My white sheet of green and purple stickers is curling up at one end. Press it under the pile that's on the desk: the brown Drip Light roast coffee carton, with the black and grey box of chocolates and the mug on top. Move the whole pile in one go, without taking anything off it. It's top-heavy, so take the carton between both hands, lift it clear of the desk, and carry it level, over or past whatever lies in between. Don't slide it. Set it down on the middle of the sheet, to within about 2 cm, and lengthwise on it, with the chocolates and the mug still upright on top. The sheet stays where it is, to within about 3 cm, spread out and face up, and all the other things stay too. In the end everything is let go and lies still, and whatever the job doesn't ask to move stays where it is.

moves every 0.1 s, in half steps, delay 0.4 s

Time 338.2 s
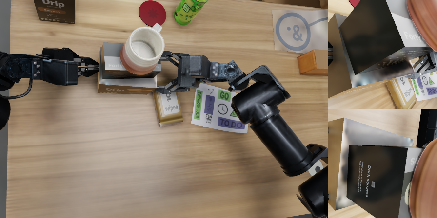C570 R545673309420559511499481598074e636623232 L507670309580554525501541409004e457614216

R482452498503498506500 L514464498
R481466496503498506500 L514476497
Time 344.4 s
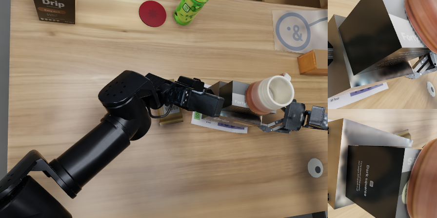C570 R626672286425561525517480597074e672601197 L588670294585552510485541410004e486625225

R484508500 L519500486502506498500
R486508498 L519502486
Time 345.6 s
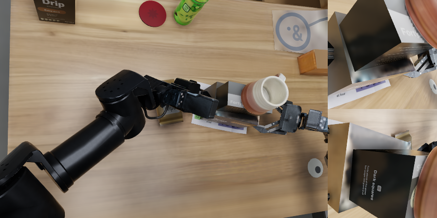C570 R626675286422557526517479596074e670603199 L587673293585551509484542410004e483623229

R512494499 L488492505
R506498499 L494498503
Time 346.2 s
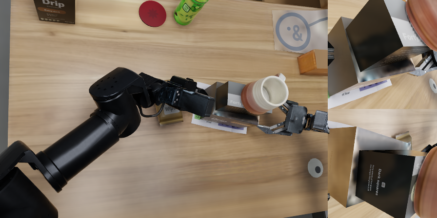C570 R629673285422557526517479596074e671602198 L584672294585552508484542411004e480622229

R518486496500500502510 L482486504502500502530
R532480495500500500521 L469478507500500500540
R537474492500500498516 L463474508500500500540
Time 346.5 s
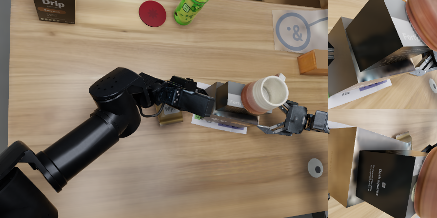C570 R629673285422557526517479596074e671602198 L584672294585552508484542411004e480622229

R540472494500500498521 L461470510500500500540
R533470492500500500513 L467468508500500500540
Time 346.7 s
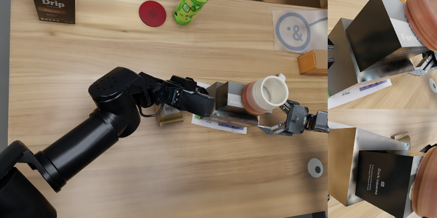C570 R630672285421556526517479596078e671601198 L583671294585552509483542411019e479622228

R525474493500500500508 L473474507500500500540
R519478494 L480478504500500500528
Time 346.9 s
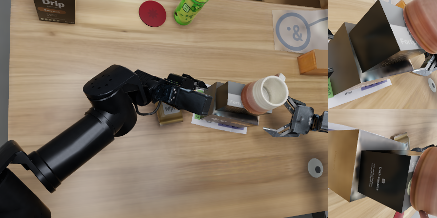C570 R633670284421556526517479596090e673599197 L580668295585552508483542411045e477621228

R508488497 L490488501500500500514
R502494500 L496494500
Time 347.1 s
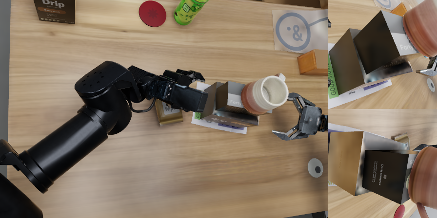C570 R637667284422556526517479596101e674597197 L576665295585552508483542411072e474620228

hold
hold
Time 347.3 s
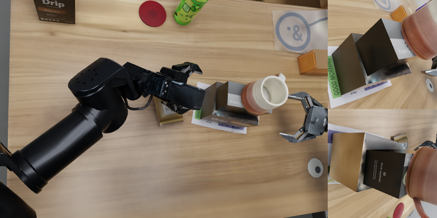C570 R639664283422556526517479596106e675595196 L574663296585552508483542411098e472619228

hold
hold
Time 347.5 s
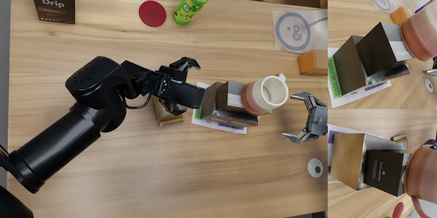C570 R640663283422556526517479596106e676595196 L573662296585552508483542411106e471619227

hold
hold
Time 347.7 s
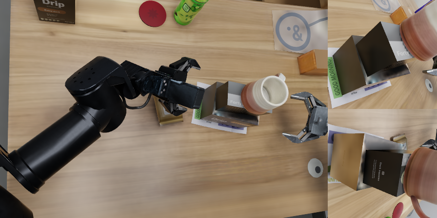C570 R640663283422556526517479596106e676594196 L573662296585552508483542411107e471619227

hold
hold
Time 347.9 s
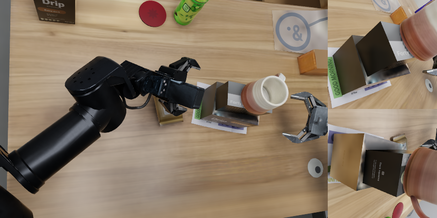C570 R640663283422556526517479596106e676594196 L573662296585552508483542411107e471619227

hold
hold
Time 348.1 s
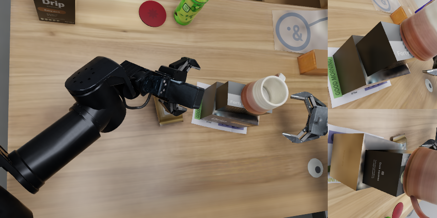C570 R640663283422556526517479596106e676594196 L573662296585552508483542411107e471619227

hold
hold
